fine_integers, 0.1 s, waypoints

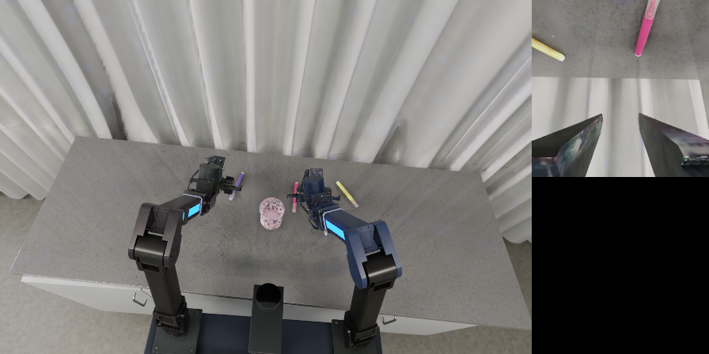R 453 -133 169, 73 -1 -69, 1 100 -1, 37. L 474 185 172, 73 -9 -68, 14 99 2, 37. Camera -91 14 1125, 52 1 -85, 6 -100 2
45303,-13278,16888,75,23303,-134,3682,47403,18480,17215,1768,23145,-540,3748

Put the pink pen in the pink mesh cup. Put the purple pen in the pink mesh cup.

47237,-12156,13888,157,23738,-140,3660,50459,17669,14215,2320,24338,-550,3684
